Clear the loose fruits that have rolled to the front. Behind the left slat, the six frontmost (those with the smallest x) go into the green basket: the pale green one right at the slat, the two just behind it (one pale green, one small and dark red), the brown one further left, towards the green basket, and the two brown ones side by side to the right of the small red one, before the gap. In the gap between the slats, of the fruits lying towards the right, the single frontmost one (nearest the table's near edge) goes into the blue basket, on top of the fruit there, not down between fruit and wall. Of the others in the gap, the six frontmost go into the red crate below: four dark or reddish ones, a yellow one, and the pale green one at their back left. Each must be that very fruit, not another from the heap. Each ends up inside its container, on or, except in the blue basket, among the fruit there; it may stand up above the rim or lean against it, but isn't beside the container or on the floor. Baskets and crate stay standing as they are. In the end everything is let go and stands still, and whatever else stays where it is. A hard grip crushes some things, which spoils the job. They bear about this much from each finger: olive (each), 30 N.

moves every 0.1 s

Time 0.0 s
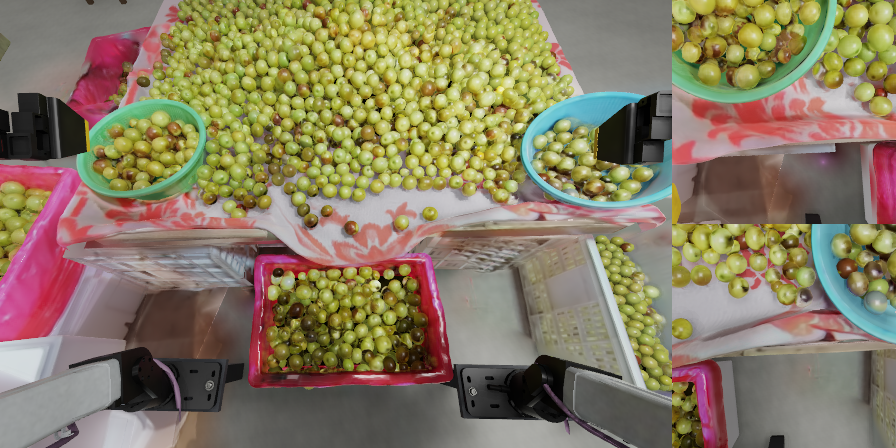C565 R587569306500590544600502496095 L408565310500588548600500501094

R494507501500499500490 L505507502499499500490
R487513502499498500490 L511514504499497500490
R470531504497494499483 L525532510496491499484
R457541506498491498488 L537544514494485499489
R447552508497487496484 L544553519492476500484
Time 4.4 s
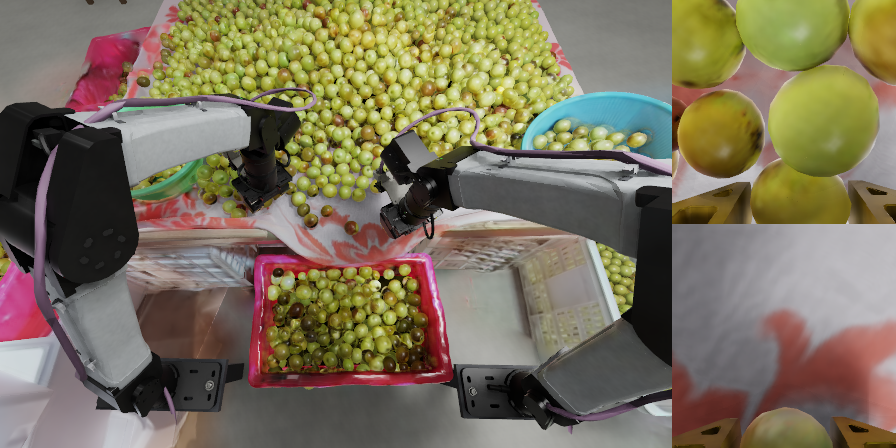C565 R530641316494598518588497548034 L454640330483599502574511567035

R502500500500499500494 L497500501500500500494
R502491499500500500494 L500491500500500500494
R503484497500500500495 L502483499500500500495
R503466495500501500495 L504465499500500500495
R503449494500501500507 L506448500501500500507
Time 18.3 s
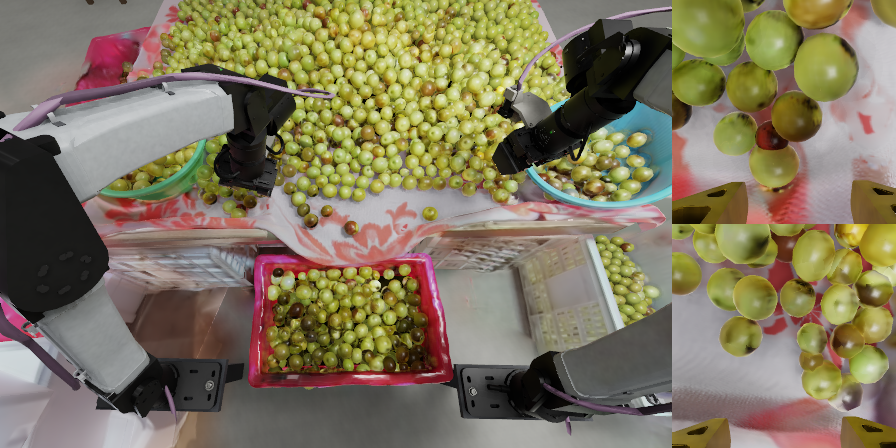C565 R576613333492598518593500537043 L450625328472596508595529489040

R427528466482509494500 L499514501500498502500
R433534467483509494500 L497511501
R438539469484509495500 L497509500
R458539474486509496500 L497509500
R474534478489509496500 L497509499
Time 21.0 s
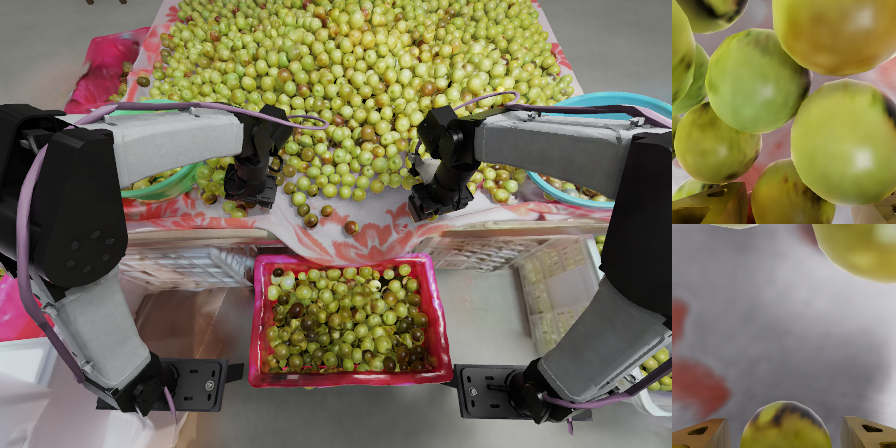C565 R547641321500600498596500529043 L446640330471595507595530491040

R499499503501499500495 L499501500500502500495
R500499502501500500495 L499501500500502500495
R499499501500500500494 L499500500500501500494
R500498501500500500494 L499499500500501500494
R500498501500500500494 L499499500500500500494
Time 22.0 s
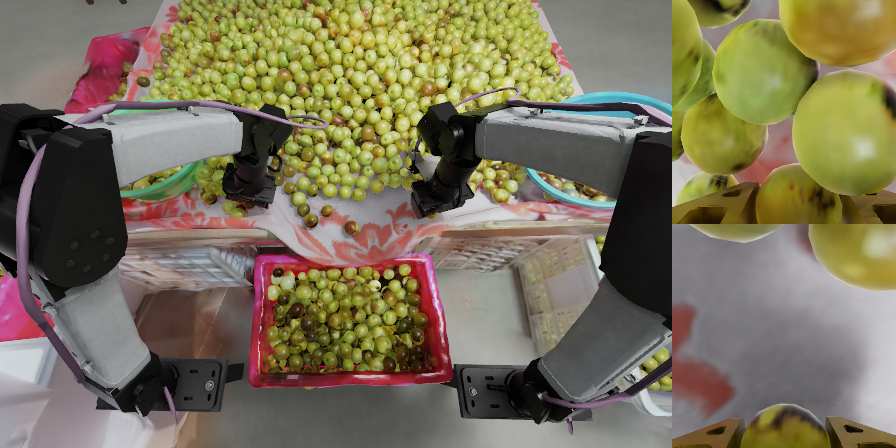C565 R546638322500600498596500529031 L445638330469595506594531489030

R501465499500500500507 L509446499
R501467497 L508449498
R501474496 L505465494
R501480496 L503477493
R501484497 L503484495
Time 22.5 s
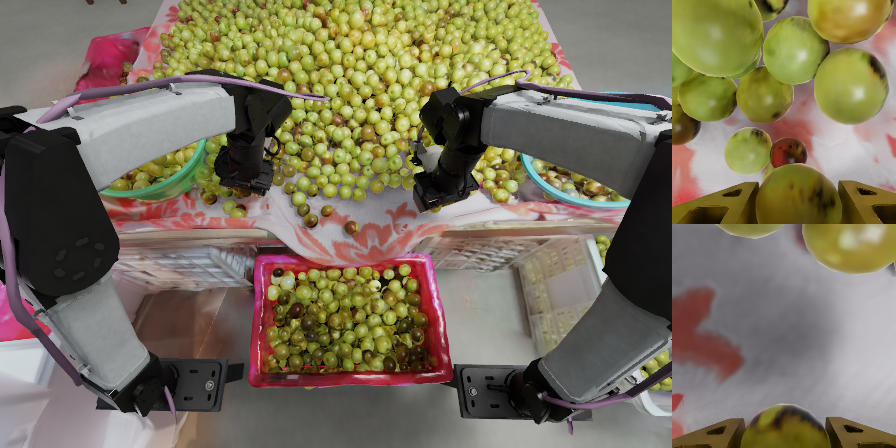C565 R546633322501600496596500529031 L446628330469595505594531489030

R501485498 L505485497
R500485499503500501500 L505485499503499498500
R500487500503500501500 L506485500504499498500
R500492501 L505486501504499498500
L504490502503499498500
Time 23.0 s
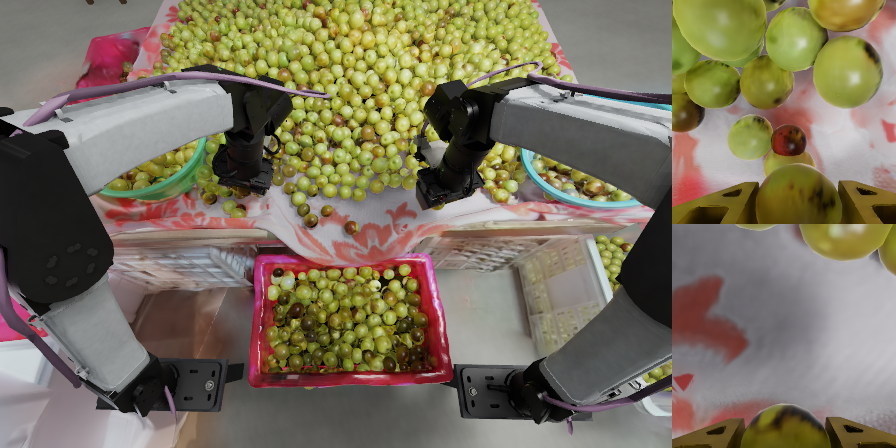C565 R546629322500600499596500529031 L447625329470595507595531490030

L502495502
hold
L500502499
L500502499
L500502500
L500502500
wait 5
R498493498501500500500 L496494503
R497484497502500501500 L492487506501501499500
R485474479507500502500 L475475520505503495500
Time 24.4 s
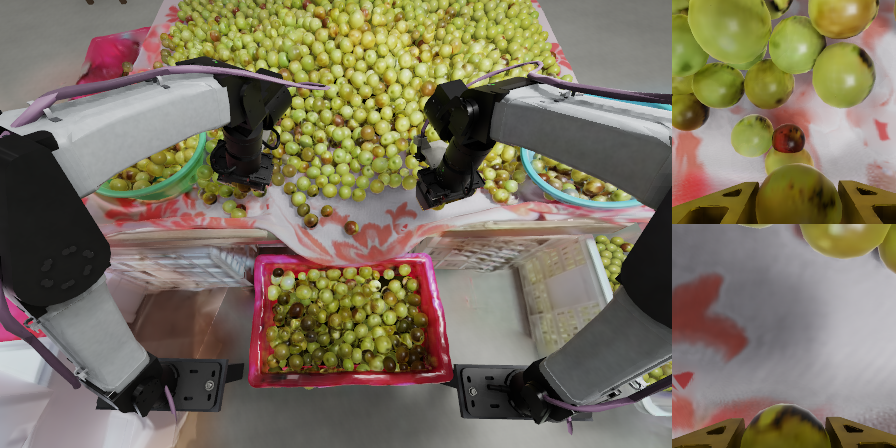C565 R546628321500600499596500529031 L447622330471595508595529490030

R472464461512499504500 L457465532509505491500
R458475440518499506500 L439460546514507485500
R452494433522500508500 L435459555519510482500
R454526439525503509500 L436471561521513481500
R456544450527505511500 L440483564521516481500
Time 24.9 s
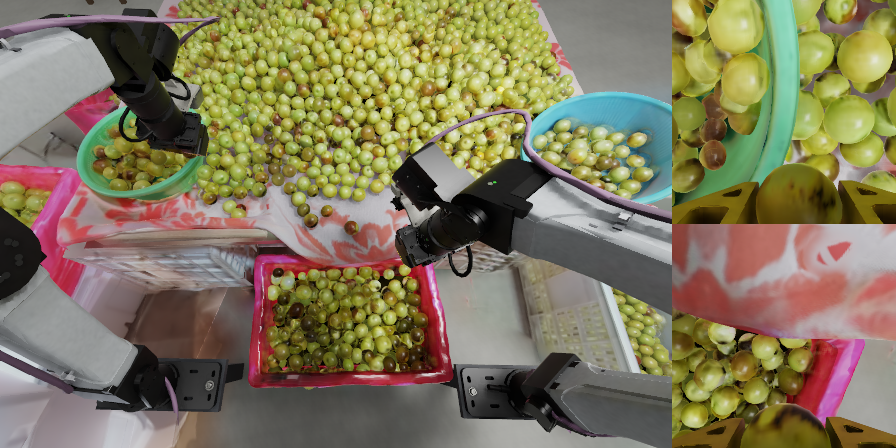C565 R531626292494598519592498539031 L419611345489597523599512495030

R462559469530507513500 L450503560520517483500
R464563483532508515500 L459520557517516486500
R469560501530509517500 L479533542511515490500
R471556511527509518500 L493533532508512494500
R474537519522509517500 L503517522507510497514
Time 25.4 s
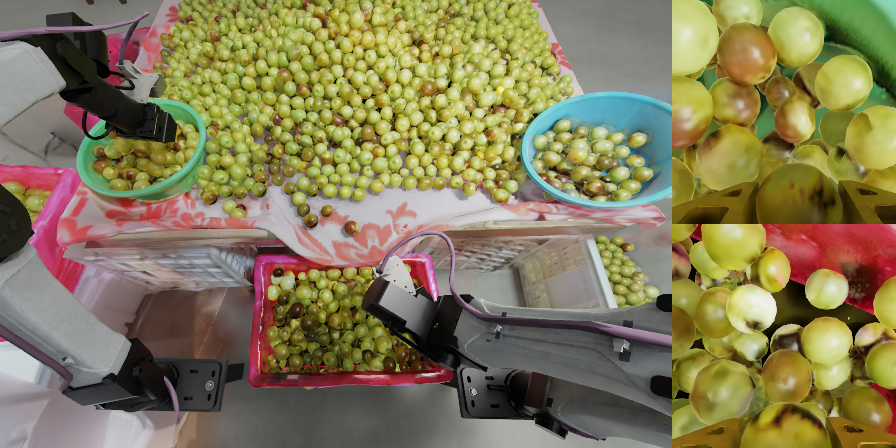C565 R526657278492591541592491539031 L403617359505593536599500487032

R476519522518507517500 L505507516506507498514
R476499520514505516514 L503501509504505499509
R483493515510504512507 L502498505502504499500
R493486506507503507500 L506490499502503499500
R501483500504503504500 L511481494501502500500
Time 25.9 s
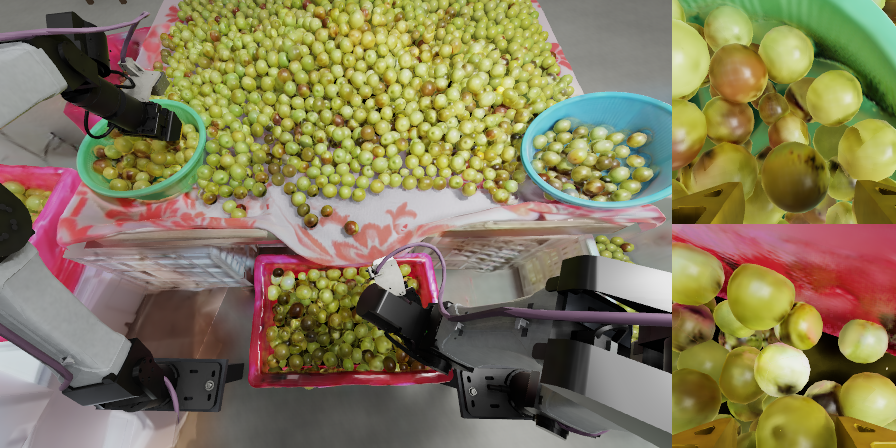C565 R519659283482584551594499535038 L404617360507593537599499484042

R502462497500505503500 L525479482498498503500
R503445496496507503500 L539478472496495506500
R495436511487512503500 L551487462492490510500
R488439524479515502500 L553500454488486512500
R485458537470518500500 L547514450484481514500
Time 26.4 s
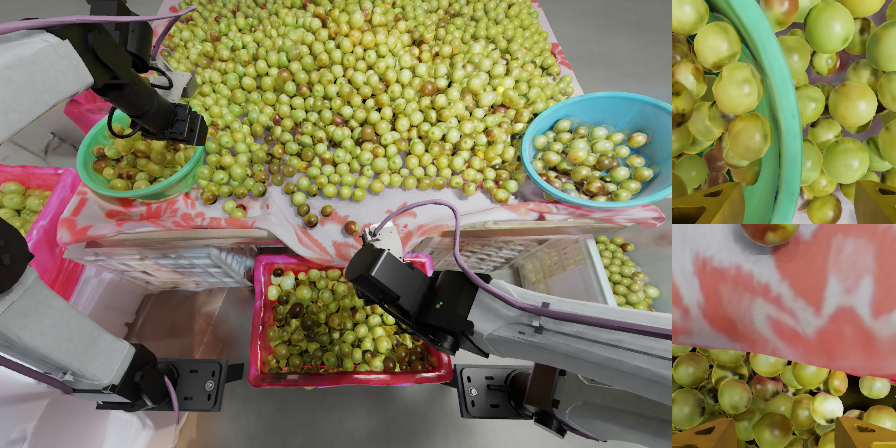C565 R510632292477584549597513523038 L424611348498596529599506487042

R484475539463519500500 L541521448482477516500
R480494539460518500500 L535526447482476517500
R476500539459517502500 L533532447483476518500
R474504537464515503500 L525540452484478516500
R473507534469513503500 L519544455486481515500
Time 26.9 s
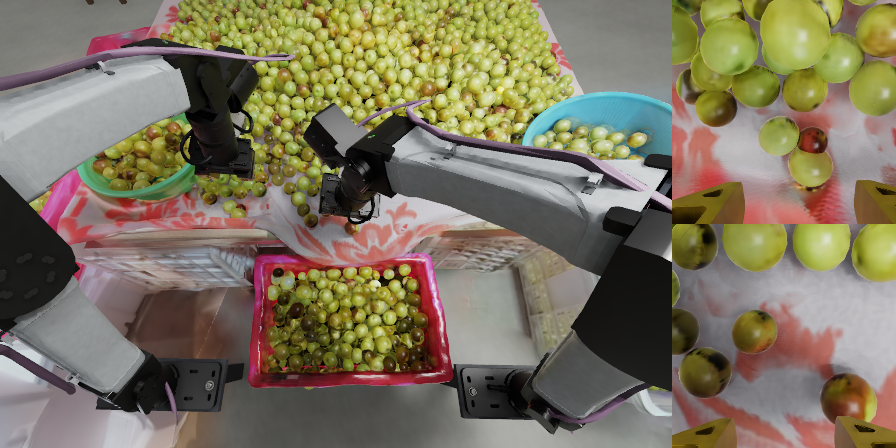C565 R496625319480596520597522493038 L443619330478597508598521504042

R482513518476509501500 L507536466490485511500
R490517505482506499500 L501527476494490509500
R501515492486504498500 L496517487497493506500
R504510491490503498500 L495513493498496505500
R504506494494502499500 L495511496498498505500
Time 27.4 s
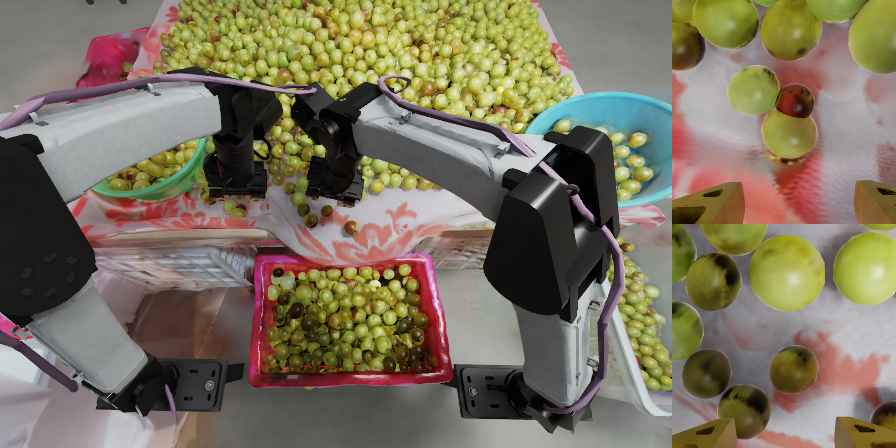C565 R491627323480598506597520484038 L445625323473596500595527513042

R503505497496502500500 L496510497498499504500
R502506499497501500500 L496510496498500504500
R502506499497501500500 L496510496498500504500
R503506499 L497509497498500504500
R502505500 L498506499
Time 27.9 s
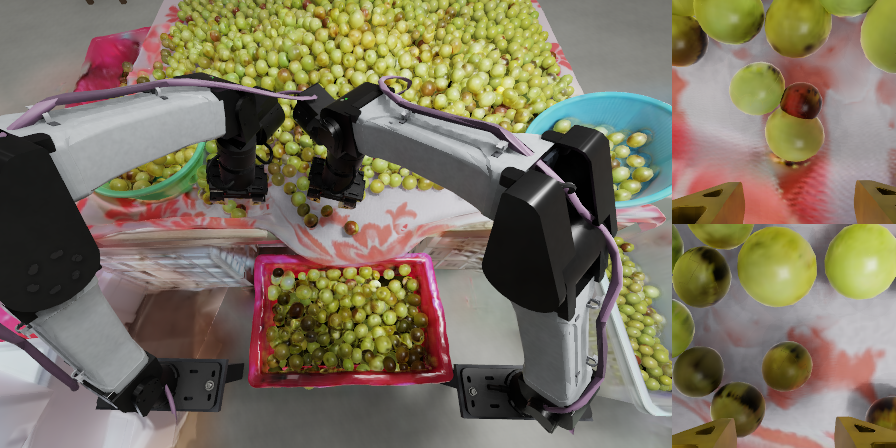C565 R492628323480598503596520482038 L444627323470595498594530513042

R501502500 L499503500
hold
hold
hold
hold
R498507501 L497509499
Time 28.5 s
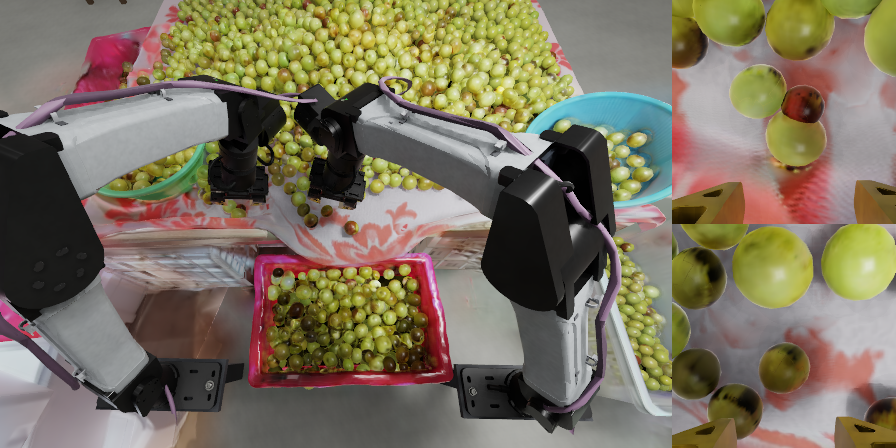C565 R492629323480598502596520482038 L444628323469595498594531513042

R497513502 L494519500
R494525503 L491526500
R492534504 L491527504
R492534502 L492526506
R493530500 L492524507
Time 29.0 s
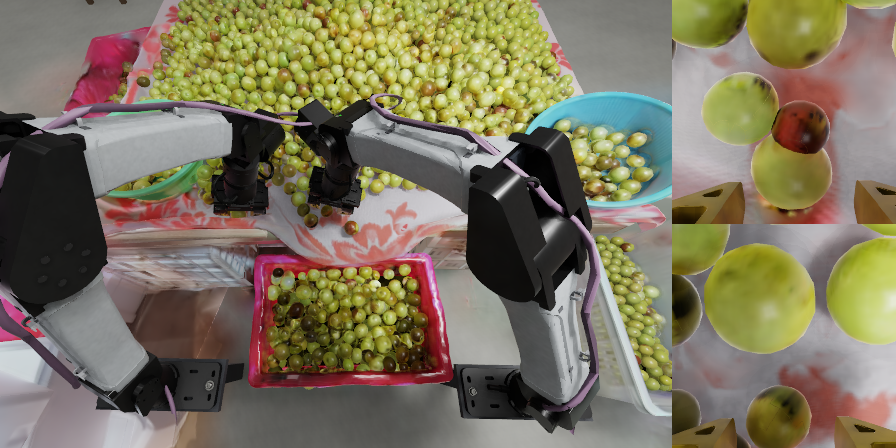C565 R491638324481598501596518481038 L442637321468595498594531514042

R494517500 L494516506
R495508501 L496509503
R496504500 L497504501
R497504499 L497503500
R498504498501500500495 L497502500498501500495
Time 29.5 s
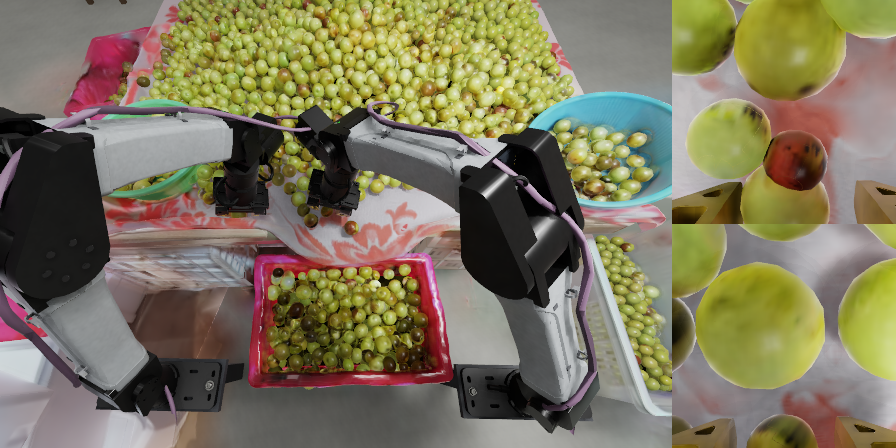C565 R490640325480598503596520481037 L441640322469595500594531514042

R499504497501500500495 L497502500498501499495
R499503497501500500494 L497501499498501500494
R499501497500500500494 L498500499498501499494
R498500498500499500494 L500500499499501499494
R498500498500499500494 L500500499499500499494
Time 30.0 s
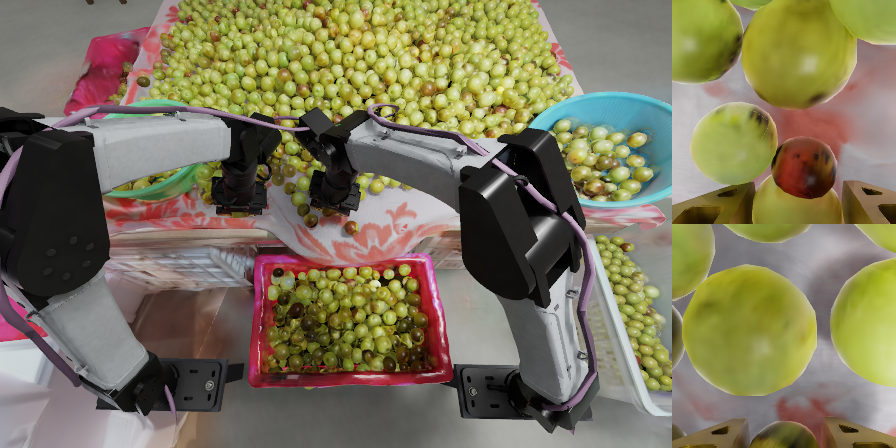C565 R490641325481598503596520480027 L440640323469595499594531513033

R499494498500499500494 L503492499499500499494
R500489497500499500494 L505485499499500499495
R502478497500499500495 L508467499500500500495
R504466497500499500495 L511452499500500500507
R504462497500499500507 L509450500
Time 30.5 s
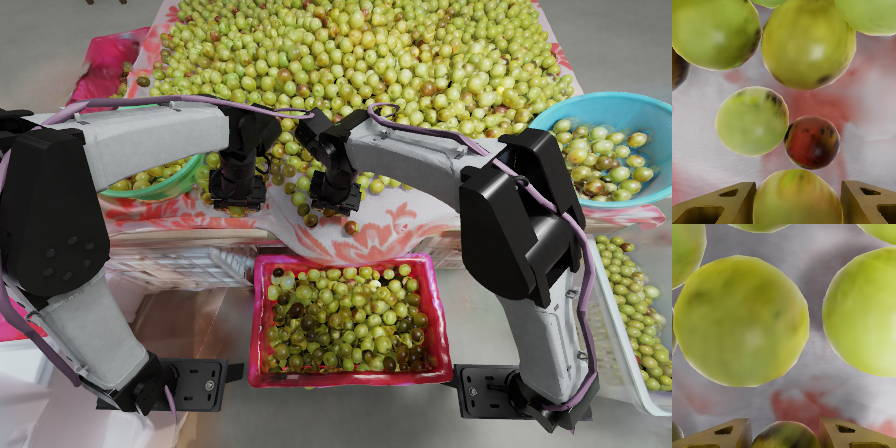C565 R491640324482598501596518480026 L441634323468595497594532512032

R502458499 L508454499
R501462501503499502500 L505466496
R500467502503499503500 L504475496502498499500
R500471502503499503500 L504481497503498498500
R499474503503499503500 L505482500505498498500
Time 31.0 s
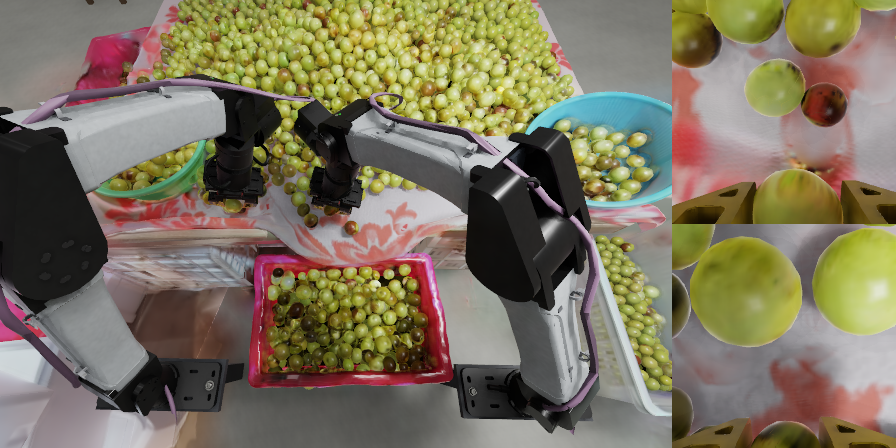C565 R492637323483599500597517480026 L441628322467594494594533510032

R499475503503499503500 L506483502506498498500
R498475503504499503500 L506483503506498498500
R498476503504499503500 L505485502505499498500
R497482503503499502500 L504490502503499498500
R499492503 L502496501
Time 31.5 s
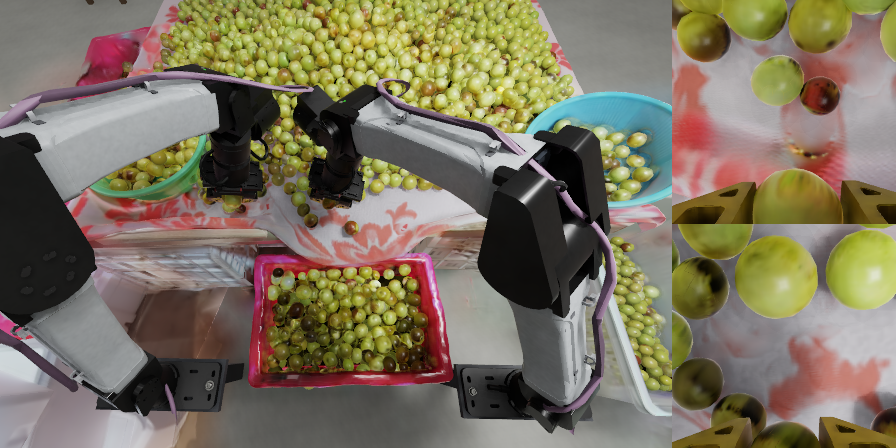C565 R491629324480598504596520481026 L443624322469595498594531513032

R501502500
R502507498
R502507498
R501507499
R502507499
R501507499
R501507499
R501507499
R501506499
R501506499
R501509493500500499500 L496496502
R501512487501500499500 L492489503501501499500
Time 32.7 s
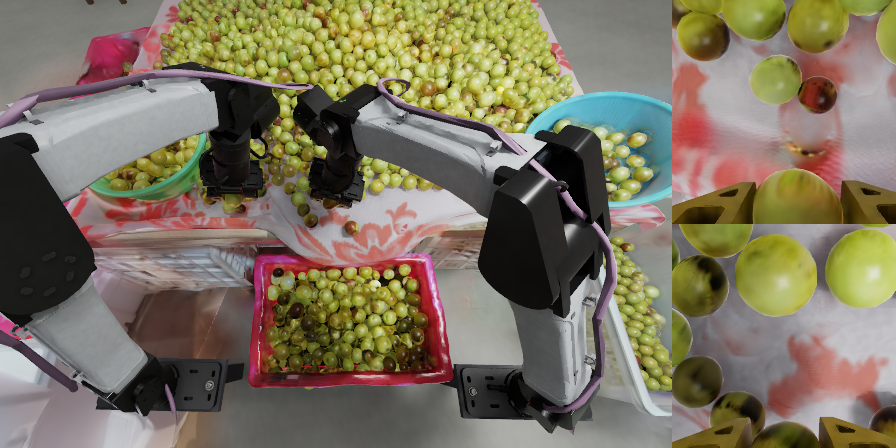C565 R492631322482598502596518481026 L443623323470595498594530514032

R501510469506499497500 L474479509502501497500
R495498457514498497500 L457471514503501495500
R490481445524497497500 L437465521506500492500
R491480436528498495500 L429463525508502489500
R491491445533499495500 L427471526509504488500
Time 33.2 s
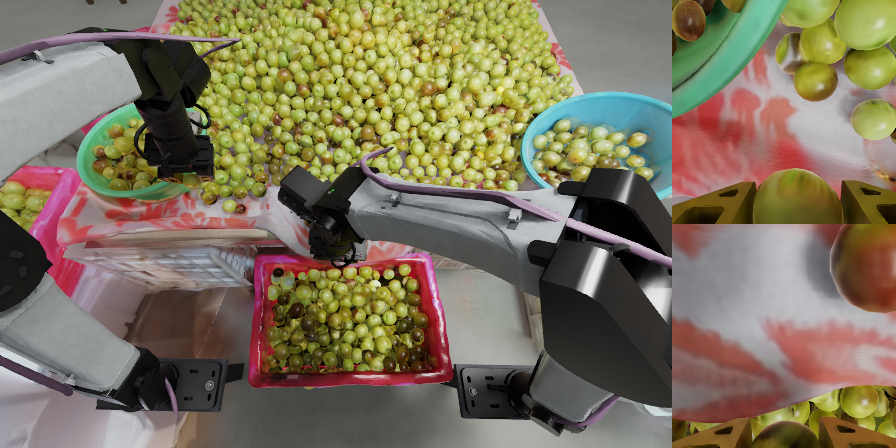C565 R494637295494599512600507494026 L422613329478598502596521521032

R491501455536501496500 L429478529509507487500
R492523474537503496500 L431490531510508486500
R493540486536503497500 L431498533510509487500
R492544503531504500500 L443518531508509489500
R493546511526505501500 L455534528506509491500
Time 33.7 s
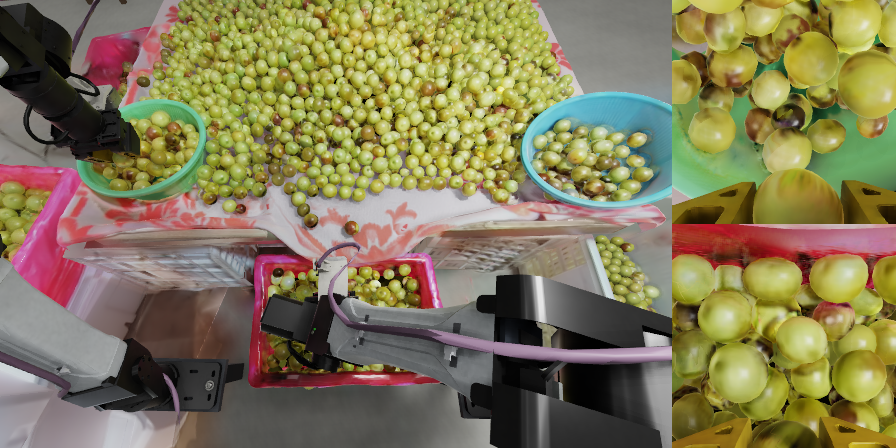C565 R495654278504590544600494504026 L391610338492599512597505524032

R491529516520506505500 L475536520504509493500
R487515516515505507500 L488529517504508495500
R487501513511503508516 L496518513504507497514
R489495510509503506516 L499514508503505498507
R493489506507502504510 L500505504501503499500
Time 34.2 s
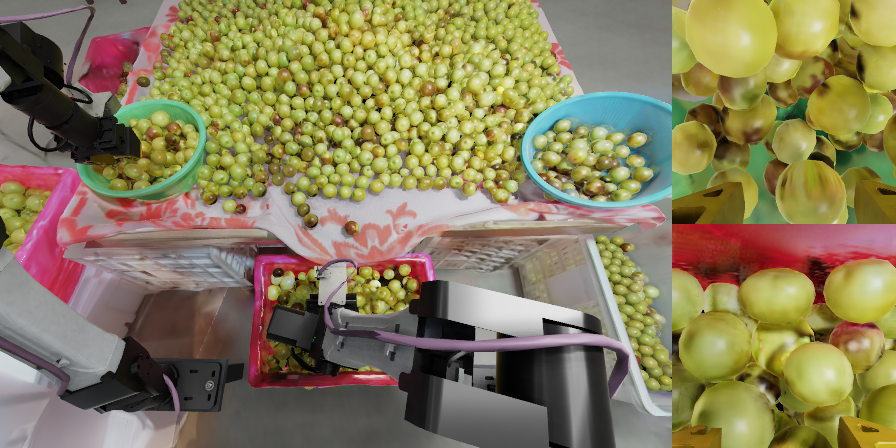C565 R494661281502585553600497501041 L387615342497599515598500518041

R496484503506502503500 L500498501
R496469500504502502500 L511490498500499499500
R495454499503501503500 L522483497500497500500
R490436513499500504500 L545486491498488502495
R484426526495498506500 L565487487498480504495
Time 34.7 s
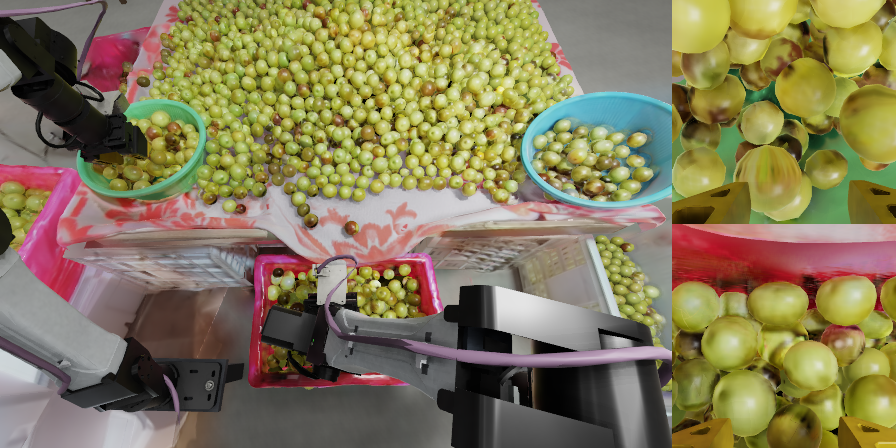C565 R492651281501585552600498502041 L395613341496599512598501521037

R481429540490496506500 L577496481496471505494
R486438550486494503500 L577507476494462506495
R489451552483491501500 L570521475493456507500
R489459551482489500500 L565529474492454508500
R489474545484489499500 L557539474492457508500
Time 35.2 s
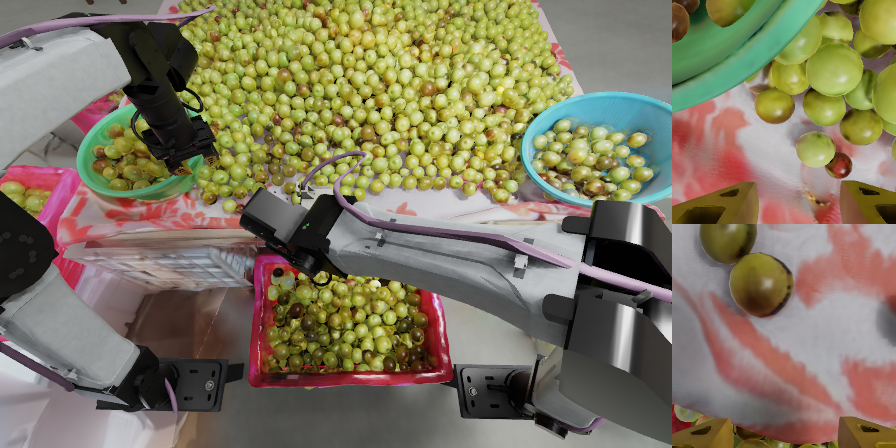C565 R484628305492592539600508504041 L431615334489599503584508553031

R491488539485489497500 L550548475491461507500
R496500523489491496500 L532542480494470506500
R498503513492493497500 L518534484496478506500
R500501504495495498500 L506522491498486504500
R498497502498497500500 L499515497499491503500
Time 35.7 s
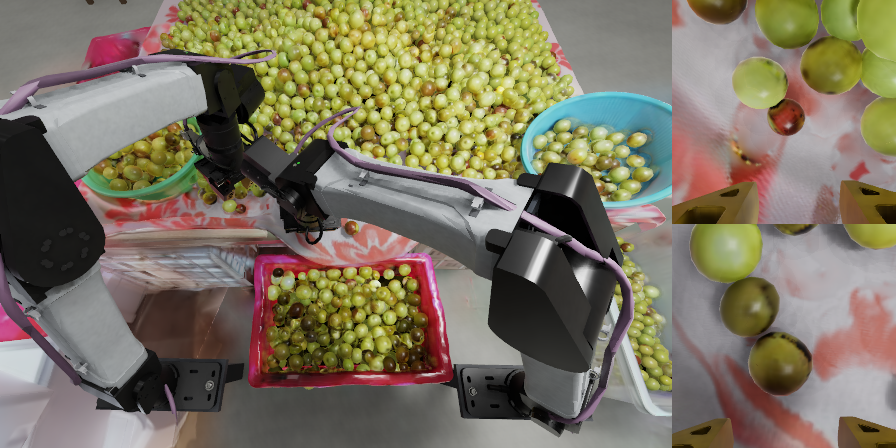C565 R483629313493596527599505511041 L444625328485599493566515573031

R497494504 L496513498499495503500
R498493505 L495513497498497503500
R498493505 L495512496498498503500
R498493505 L494512496497498503500
R498493505 L495511497498499502500
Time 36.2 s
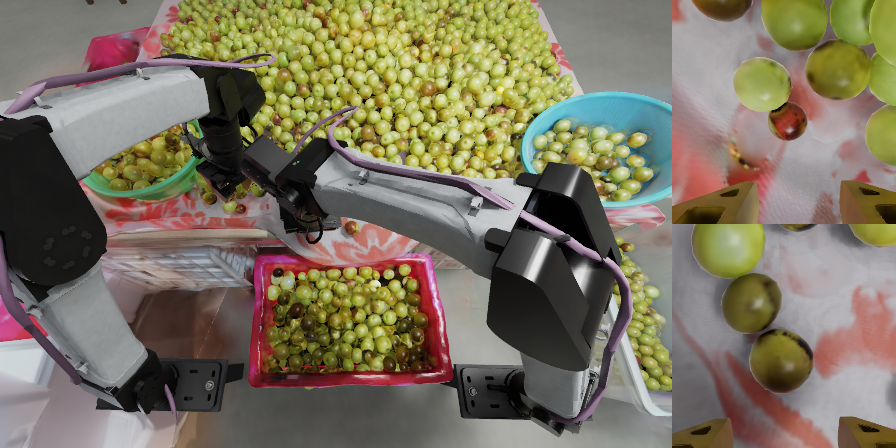C565 R482629313492596527599505512041 L444627328484598492564517575031

R498494505 L497507499
R499496503 L498502499
R499498501
hold
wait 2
R499506502 L497509499
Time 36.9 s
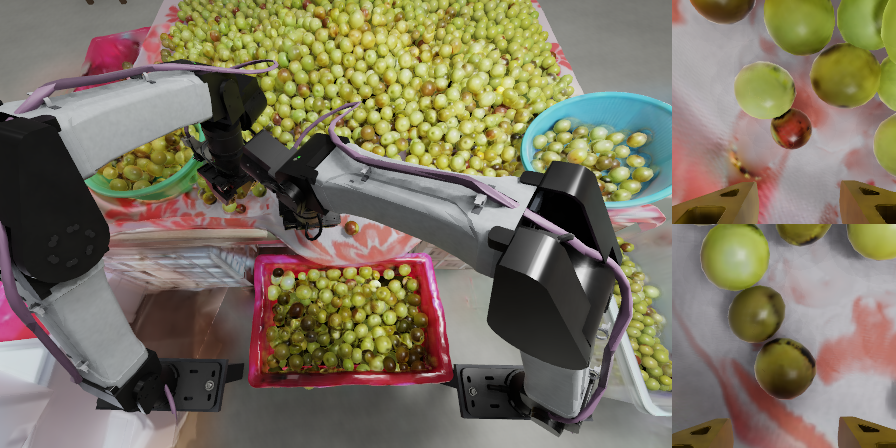C565 R482628314491596527599506512041 L443629327483598492563518575031

R498513505 L493518499
R497525509 L492526499
R496537512 L492527502
R496539511 L495525505
R497534508 L496524506
